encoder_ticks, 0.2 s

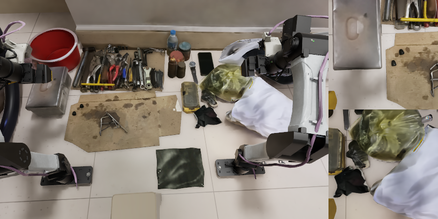R joints -12 77 97 -83 -7 -11, 274 -396 314, 46 3 -89, 3 -100 -2, 94. L joints 13 78 98 -82 5 11, 280 411 315, 47 2 -88, 2 -100 -1, 94. Camera -180 -24 863, 49 -3 -87, -5 -100 1
1916,2922,3151,1099,1969,1917,94,2199,2934,3158,1111,2105,2176,94

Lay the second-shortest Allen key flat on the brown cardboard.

1916,2922,3151,1099,1969,1917,94,2182,2928,3136,1117,2101,2146,93
